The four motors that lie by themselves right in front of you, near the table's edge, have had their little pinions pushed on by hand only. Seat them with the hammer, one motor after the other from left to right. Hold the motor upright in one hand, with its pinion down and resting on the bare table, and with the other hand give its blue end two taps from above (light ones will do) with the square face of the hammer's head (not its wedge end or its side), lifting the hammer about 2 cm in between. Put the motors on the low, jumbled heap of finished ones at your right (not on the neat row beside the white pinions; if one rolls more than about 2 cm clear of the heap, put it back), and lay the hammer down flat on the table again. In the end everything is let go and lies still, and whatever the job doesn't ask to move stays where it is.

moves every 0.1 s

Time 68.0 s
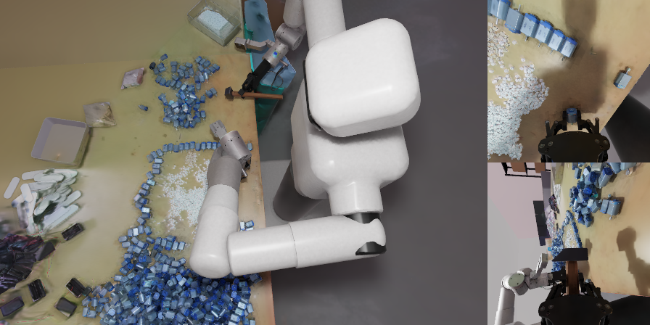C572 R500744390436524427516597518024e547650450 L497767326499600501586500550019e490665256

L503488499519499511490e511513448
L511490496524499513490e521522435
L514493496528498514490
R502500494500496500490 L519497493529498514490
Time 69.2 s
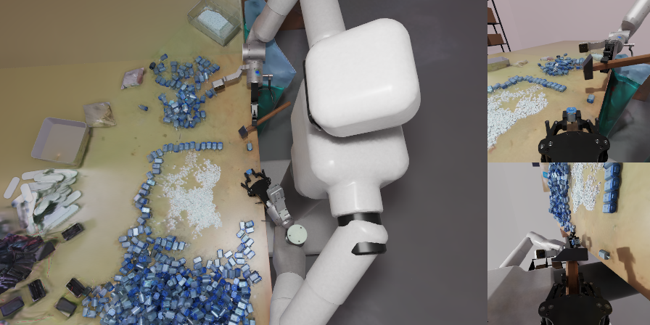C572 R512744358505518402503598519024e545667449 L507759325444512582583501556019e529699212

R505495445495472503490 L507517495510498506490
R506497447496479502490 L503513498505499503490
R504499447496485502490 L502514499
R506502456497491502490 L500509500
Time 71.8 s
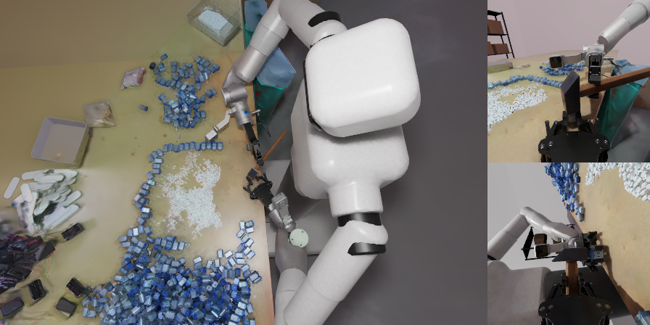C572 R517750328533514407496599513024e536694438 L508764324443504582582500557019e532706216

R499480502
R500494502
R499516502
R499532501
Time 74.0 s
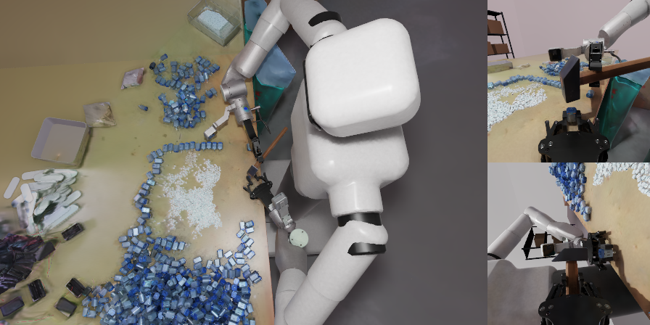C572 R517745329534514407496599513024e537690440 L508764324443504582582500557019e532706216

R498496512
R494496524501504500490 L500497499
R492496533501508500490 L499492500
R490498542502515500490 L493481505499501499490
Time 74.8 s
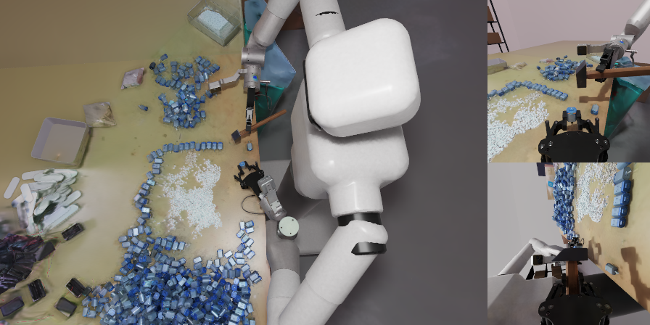C572 R505743357487518402502598518024e546665450 L498753332447518583584499554019e526697213

R495508545505529497490 L456452537494503497490
R496507540505525497490 L455455542494504497490
R498506534504522497490 L456457544494505498490
R499503523502515498490 L454465545492506498490
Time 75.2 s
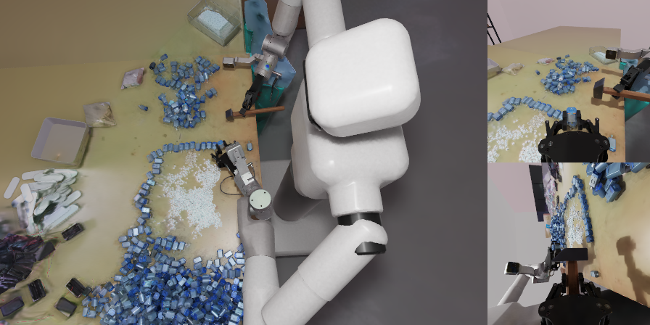C572 R501745373454524414511597521024e547654450 L481741347453533582586498551019e513690220

R502503514501509499490 L452471546492506498490
R500501506500505500490 L449480546491505498490e468493541
R502501501 L450489547491504497490e472497547
R502500499 L450498546491504496490
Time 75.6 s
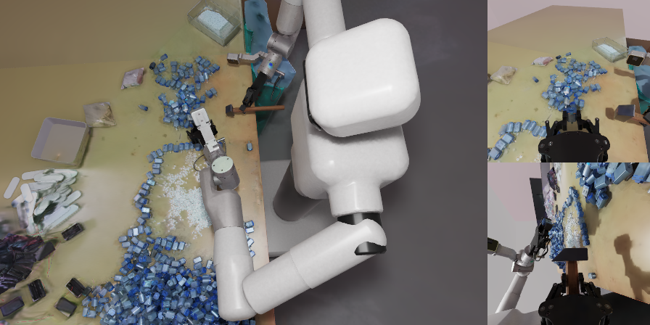C572 R501745375449524417512597521024e547653450 L462739364462549578589499545019e500686237

R502500498 L451505546491504497490
R502500499 L452511542491504498490
R502500499 L457516541491504497490
L465519531493502498490e496503554
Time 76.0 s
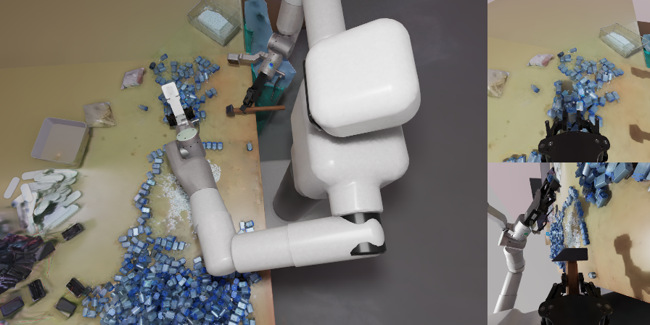C572 R502745375449524417513597520024e547653450 L444745379469561573592500540019e493683259

L475520525495502499490e502508546
L487520515
L495516509
L500512504
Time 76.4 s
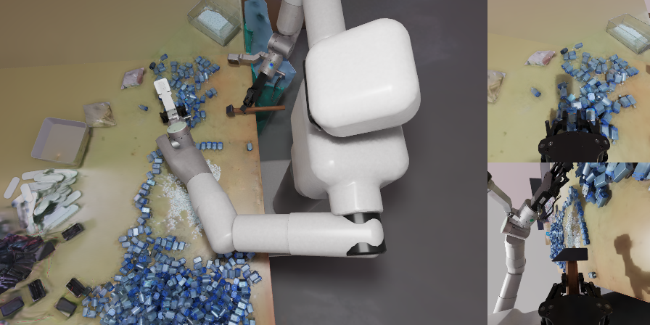C572 R502745375449524417513597520024e547653450 L438753383470564571592500539019e494686270

L502507503
L502502503500501500514
L502500503500501500510
L502498503500501501507
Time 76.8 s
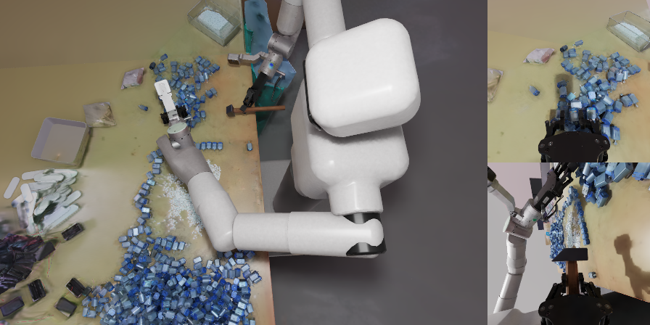C572 R502745375449524417513597520024e547653450 L438755383471565570592500539028e494687271

L502497503
L502497503
L501497503
L501498502
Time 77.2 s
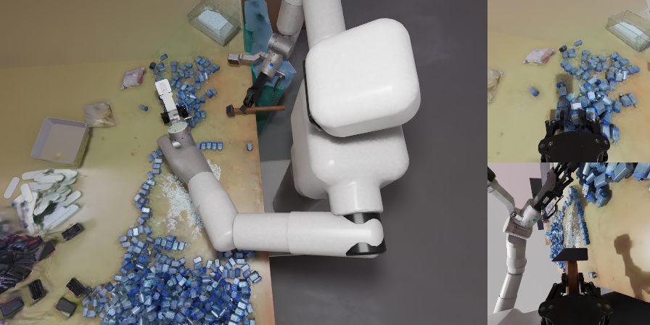C572 R502745375449524417513597520024e547653450 L438755384471565571592500538028e494687271

L501498502
hold
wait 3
L500496500
L500491500
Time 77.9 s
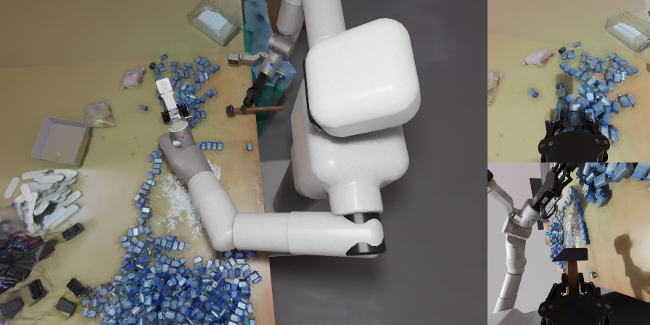C572 R502745375449524417513597520024e547653450 L439754384471564571593500538028e494686271

L503487495498504499500
L506486491497509499500
L510488484494516499500
L515493479491522499500
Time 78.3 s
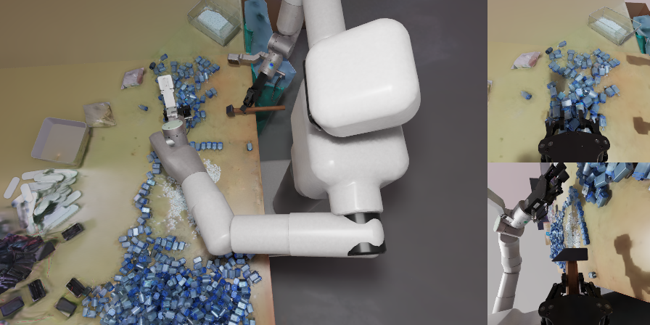C572 R502745375449524417513597520024e547653450 L445749381486569571598500520028e492679269

L516498474489526501500e495478500
L518502471488529501500e497482506
L521503473488530501500
L520503475488530503500
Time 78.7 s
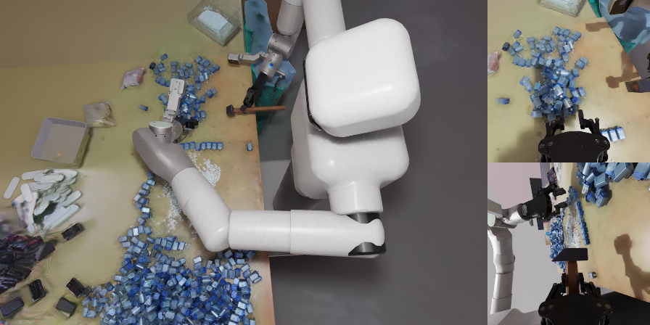C572 R502745375449524417513597520024e547653450 L454750370514580559597501476028e490672272

L520504476488531505500
L520504476488531506500
L521503478489530507500e503514506
L526500486493529505500
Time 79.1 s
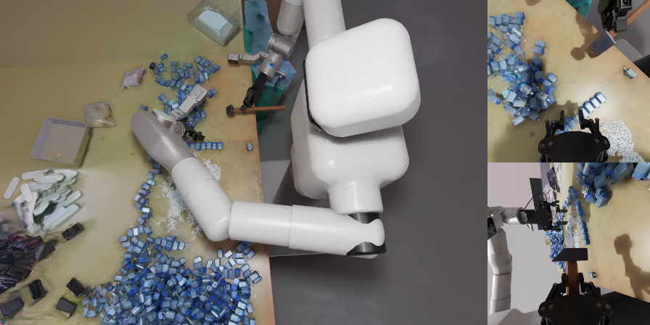C572 R502745375449524417513597520024e547653450 L462752359526591533576501435028e491672276

L529501488494531506500
L529502488494531507500
L528503488495531508505
L526503488495532509505
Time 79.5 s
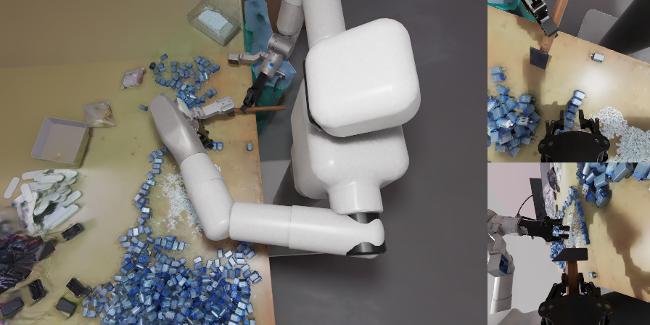C572 R502745375449524417513597520024e547653450 L473753354525596513540502408030e491673276

L523503486495532512500
L523503487496532512500
L524503488499532512500e497472496
L523503489500531512500e497468496
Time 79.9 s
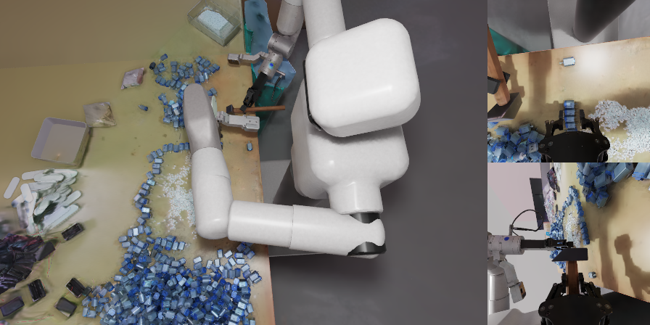C572 R502745375449524417513597520024e547653450 L482754351514599503500503400032e490667276

L520503487500532513500
L521503490502532512500
L523503492503531510500
L524503494504531510500
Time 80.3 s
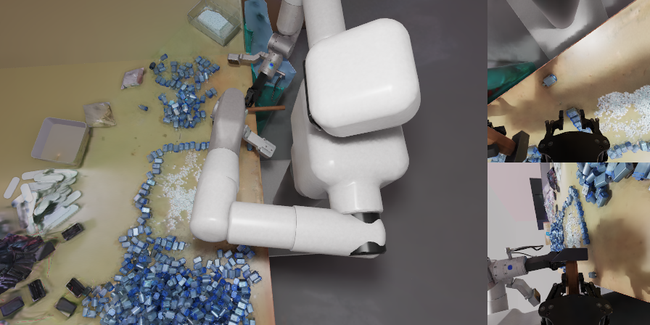C572 R502745375449524417513597520024e547653450 L490755348496600504455501411032e490659273

L524503495506531509500
L525504495507531508500
L524504496508531507500e498512475
L525504497509531506500e499519471
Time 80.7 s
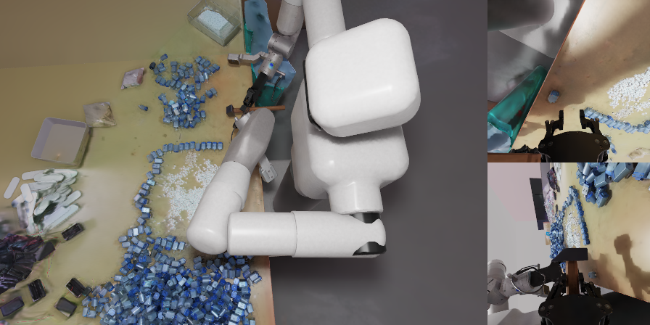C572 R502745375449524417513597520024e547653450 L500756348486597521416499446032e489658266

L526504499509526503500
L523504497507523502500
L514503497505516501505
L509503496503510501505e501513485
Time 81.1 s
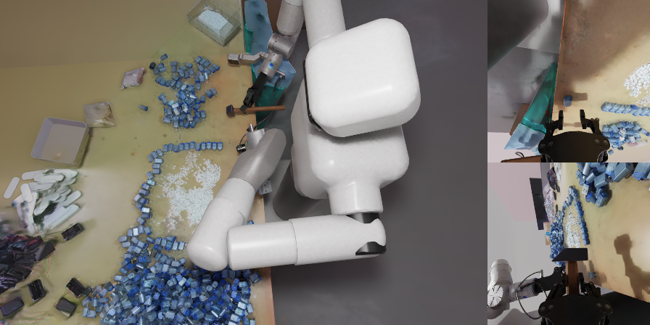C572 R502745375449524417513597520024e547653450 L507757348490594534403499474035e489661259

L504502498501504500500e501513490
L504501500
hold
hold
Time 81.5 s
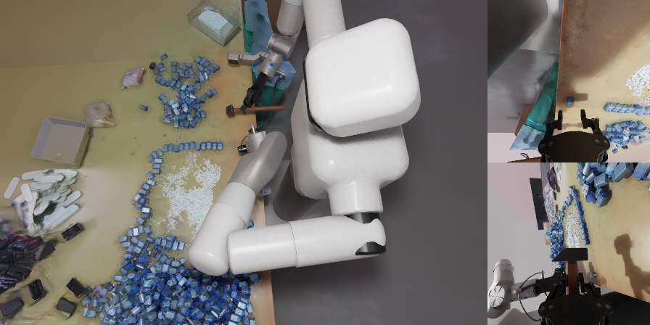C572 R502745375449524417513597520024e547653450 L508757348492593535403500476036e490665257

hold
L499507505500500500500
L499515509500501500500
L500523511
L500527512e503529509
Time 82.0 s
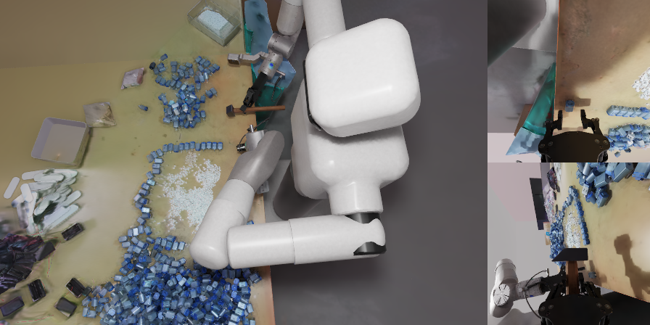C572 R502745375449524417513597520024e547653450 L507763351491593535403500477036e490668260

L501520508e504528504
L503512505
L501504503501501500473
L500502501500501500473
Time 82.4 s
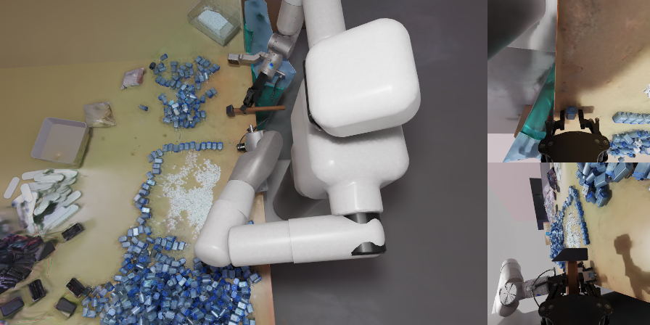C572 R502745375449524417513597520024e547653450 L507768353492593535403500477024e490675261

L500501499500500500482
L500501499500500500491
L500501499500500500491
L501501499499500500491
hold
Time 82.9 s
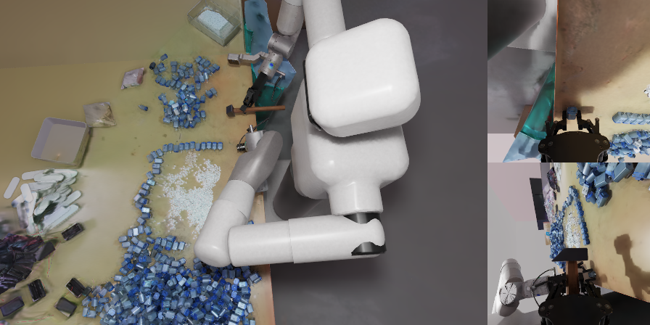C572 R502745375449524417513597520024e547653450 L507768353492593535403500477019e490675261

hold
hold
hold
L500497499497500499490
L500493499495499499490
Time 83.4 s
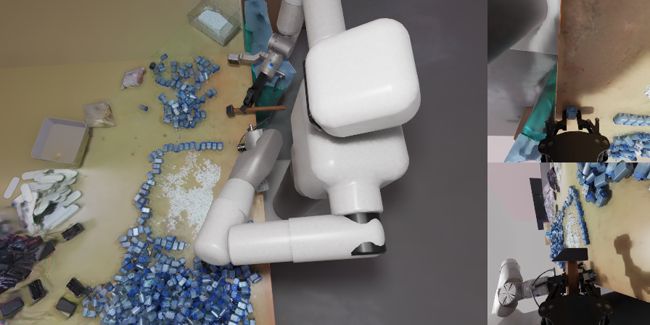C572 R502745375449524417513597520024e547653450 L507768353493594533403501477019e490674262

L497490499492493498490
L495486499490488497490e501505513
L492487498489481496490e502508514
L494491497489475494490
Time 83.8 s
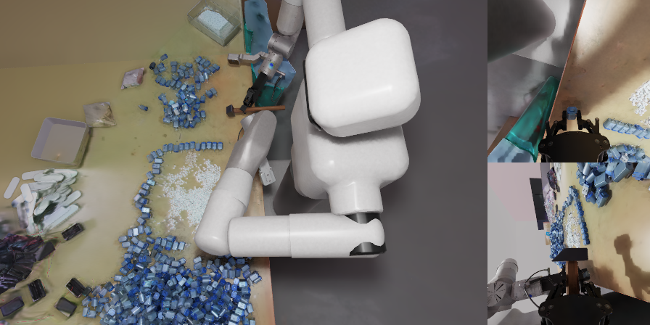C572 R502745375449524417513597520024e547653450 L507764349495599514410502456019e490675267

L493495496490472494490
L491496495491470494490
L491497493491470493490
L491497492492470492490e498485508
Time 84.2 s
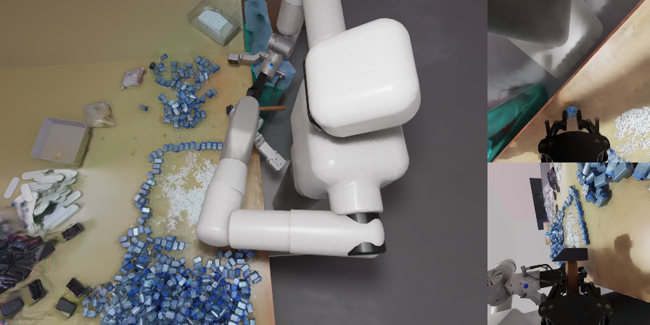C572 R502745375449524417513597520024e547653450 L506763345505600499438502422019e491674271

L493498492494469491490e498483503
L489498490493469492490
L491499489495469490490
L493499490497469489490
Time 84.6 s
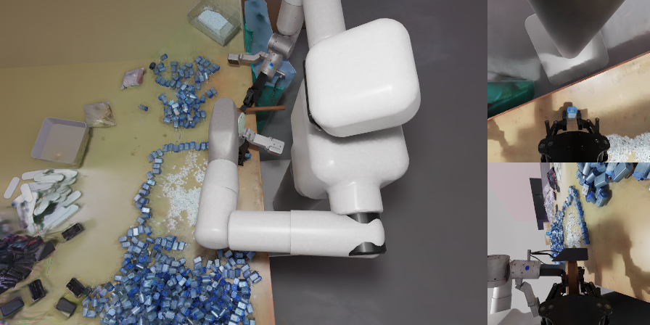C572 R502745375449524417513597520024e547653450 L504763341522598496478501403019e490672269

L495499490498468488490e498495480
L496499491500468488490e498492477
L492499488500469489490
L495499488502469488490
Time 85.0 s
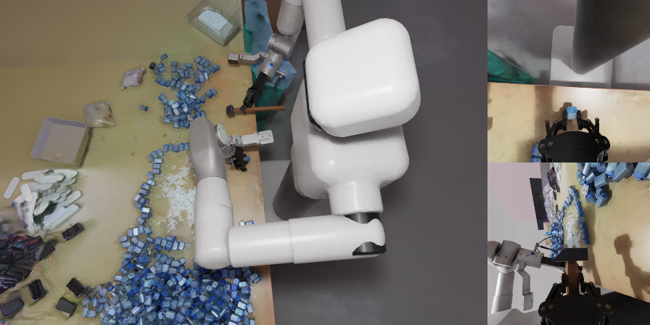C572 R502745375449524417513597520024e547653450 L503763337538592510523501403019e490672258

L499499490504469488490
L500499490505469489490e510508454
L501499490507468489490e515509450
L502499488508469490490
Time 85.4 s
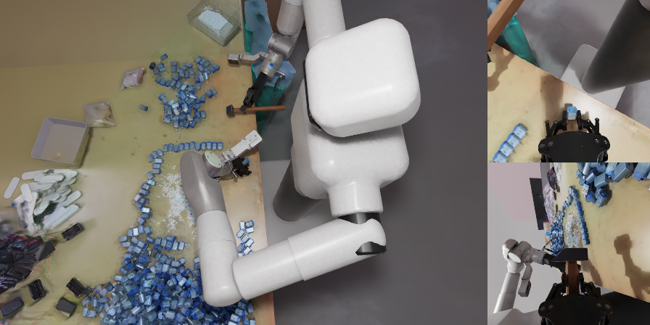C572 R502745375449524417513597520024e547653450 L504763334542583537564502423019e496676240

L503499488509469490490
L504498489510469491490
L505499488511469493490
L506499488511469494490
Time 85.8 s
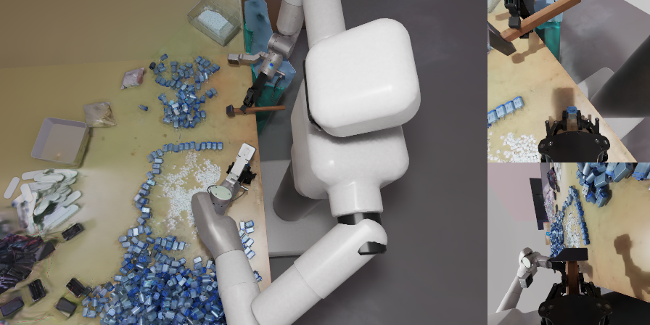C572 R502745375449524417513597520024e547653450 L504762330527571565591503459019e510683220

R501500495500496500490 L508499488512469494490
R503500490500493500490 L508499489512469495490e556517461
R505498481499487501490 L509499488513469497490e557514467
R508497473497481500490 L510498489513469499490
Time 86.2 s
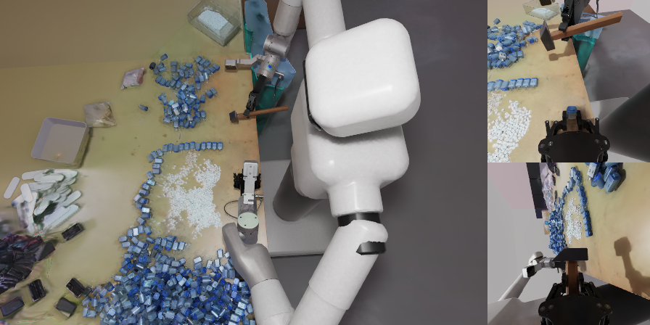C572 R505745371459524412511597521024e547654450 L505761327500558581600503498019e528688206

R509495466496476501490 L512500487512469500490
R509495461496472502490 L514501488512470500490
R509494458496471502490 L514504489511474500490
R507494458495472503490 L513505491510477501490
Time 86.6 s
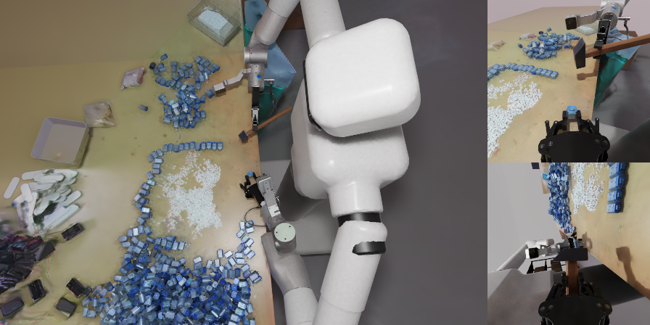C572 R513744354503519402502598519024e546667449 L508761322458540581589502545019e544692202

R507495457495475502490 L510509493507483501490
R505495456495478502490 L510512497504489500490
R505497456496484502490 L504512499502495500490
R504500457497489502490 L503511501
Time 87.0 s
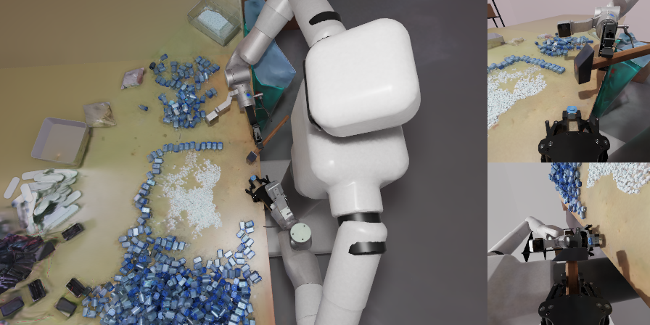C572 R517743340528516405497599515024e541682445 L510764321447536577582500557019e547697204

R506503463498494501490 L500508500e505505502
R504503467 L500505501e505504501
R503502477 L499504499
R503500484 L499504498
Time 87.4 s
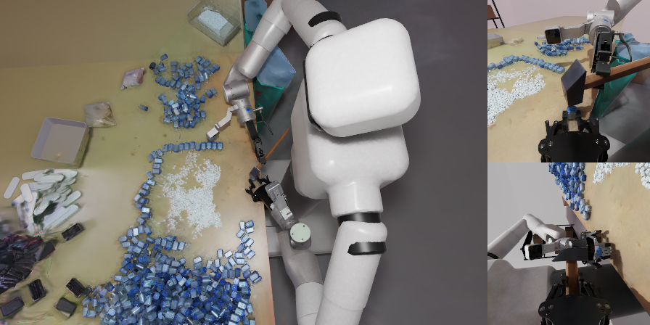C572 R519745327533515407495599514024e538691440 L510765321447534578582499557019e548699204

R502500492 L499504498
R501499496 L499504498
R500499498 L499504498
R500499498 L500504498
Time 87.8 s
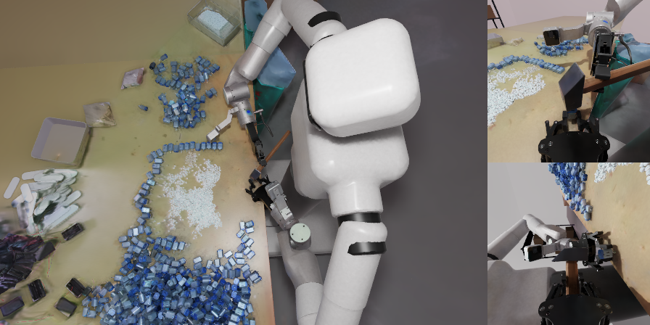C572 R519745326533515407495599514024e538692439 L510765321447534578583499556019e548699204

L500504498
L499504498
L499504498
L500504498
L500504498
L500504498
L500504498
L500504498
L500504498
R499500503 L500503498
R498500505 L499502499
R498515504 L499502499
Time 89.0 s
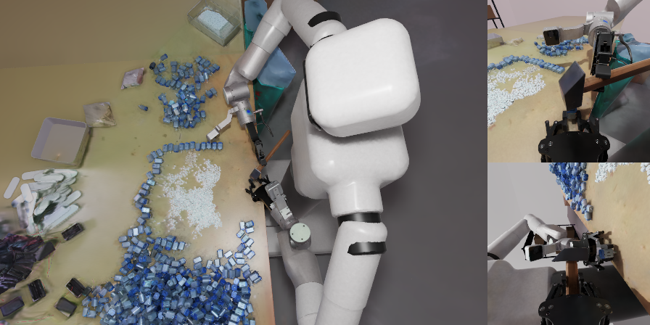C572 R519746327533514407495599513024e538693439 L510765321447534578583499556019e548699204

R498531503 L500502499
R499521500 L500502499
R499503499 L500502499
R500488502 L500502499
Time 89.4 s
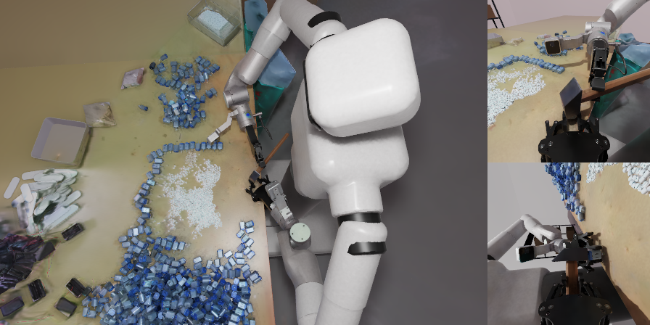C572 R519751326533513407495599512024e537696437 L510765321447535578582499557019e548699204

R500474502 L500502499
R500479501 L500502499
R500493502 L500502499
R499516502 L500502499
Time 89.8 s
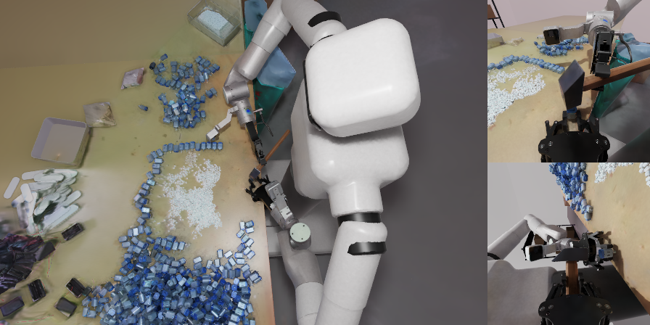C572 R519746327533514407495599513024e538692439 L510765321447535577582500557019e548699204

R499532501 L500502499
R499522500 L500502499
R500503499 L500502499
R500486502 L500502499
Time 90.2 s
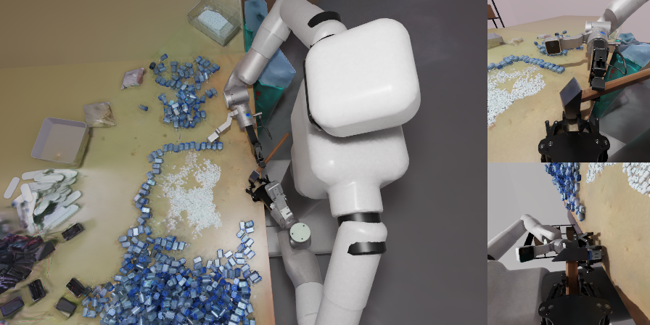C572 R519751327533514407495599513024e537695437 L510765321447535577582500557019e548699204

R500472502 L500502499
R500478501 L500502499
R500493502 L500502499
L500502499
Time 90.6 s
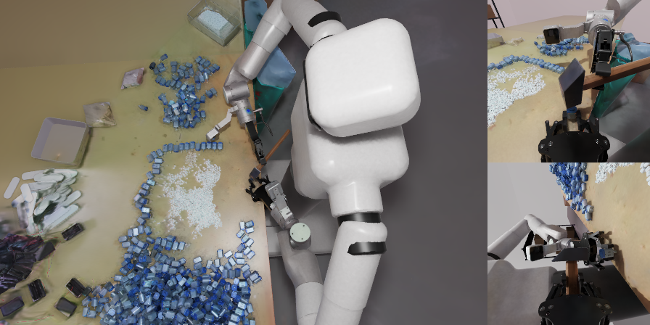C572 R519745327533514407495599513024e538691440 L510765321447535577582500557019e548699204

L500502499
L500502499
L500502499
L500502499
L500502499
L500502499
L500502499
L500502499
L500502499
L500502499
R499498506 L500502499
R497496513 L500502499
R493496524501499504490 L500502499
R491497531502497508490 L500502499
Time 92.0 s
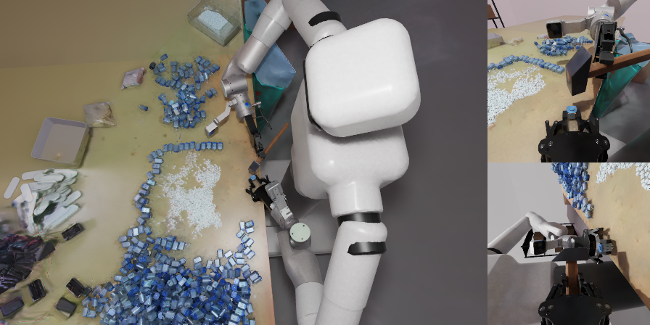C572 R518743333535515407491599513024e538687442 L510765321447535577582500557019e548699204

R486498535504494515490 L499498499
R482500537506492520490 L499493500
R479500534507490525490 L491485506498500499490
R480501530507489528490 L483478513497501499490
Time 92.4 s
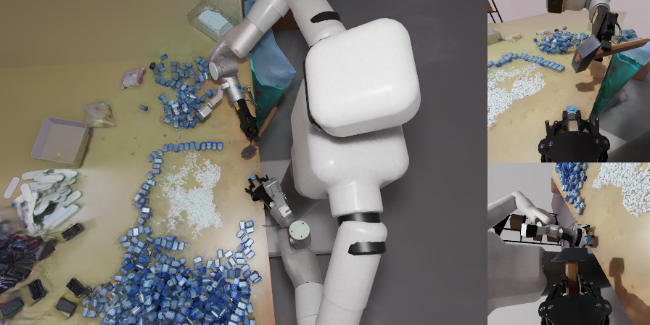C572 R512743347539534415460590517024e538678445 L509764322448540576582499557019e547698204

R480501528506488530490 L469471525496503499490
R480502528506488530490 L460469533495504497490
R479504529506488529490 L451467541494504498490
R478506530507488529490 L447470545493505498490
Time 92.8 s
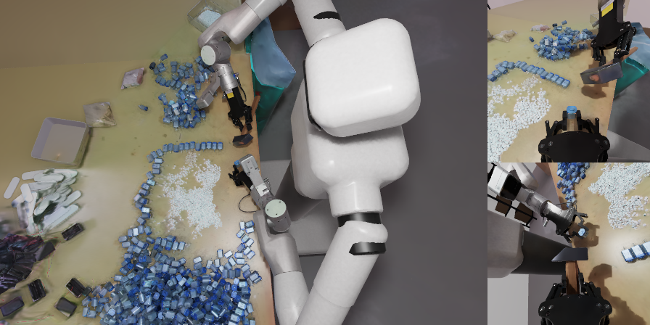C572 R504745359535557426423563513024e539671448 L495757334456553573585498553019e535701211

R477510531507488529490 L445472547493505498490
R476513532507488529490 L443475546493504499490e454513548
R476516532507488528490 L444478547493505499490e455509553
R476517532506488528490 L444481547492504497490
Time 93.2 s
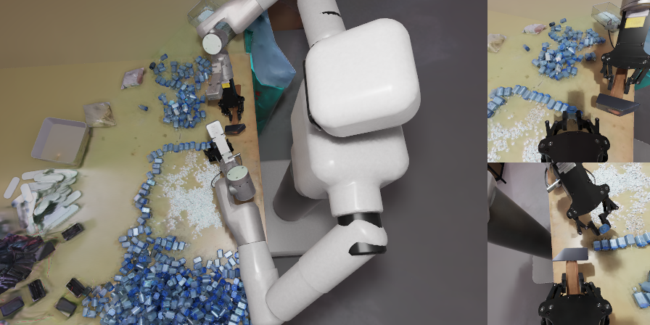C572 R494751372519575437403525500024e541665449 L475752351465565568589499546019e516704230

R480520527505490523490 L443485546491504497490
R486525524505493518490 L444486546492504498490
R491527515503496512490 L446491543491504498490
R496527510502498506490 L448494541491503498490
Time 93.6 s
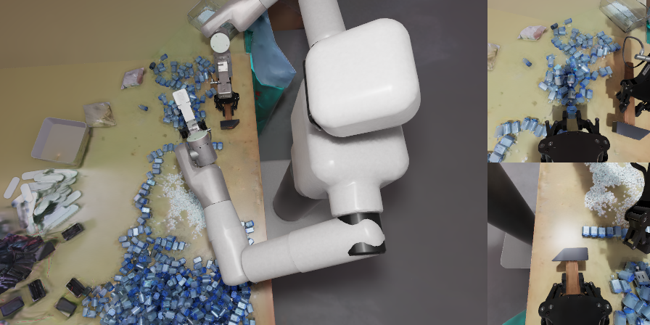C572 R488760380507582443400501490024e542663449 L454750368474575560591499541019e500697254

R498523504 L458501533493503499490
R499518500 L468506525494502499490
R499511499 L481511513496501500490
R500507500 L490511508
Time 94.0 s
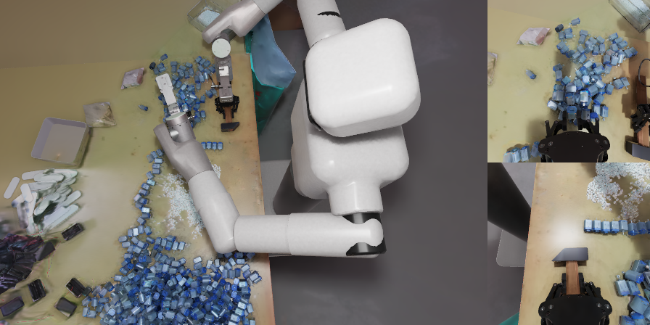C572 R488766380506582443401501490024e541666449 L444753376477580556592500539019e495689270

R499504500 L496511502
R499502500 L499507502
R499502500500501501521 L501502502500500500514
R499502501500501501521 L501500502500501500510
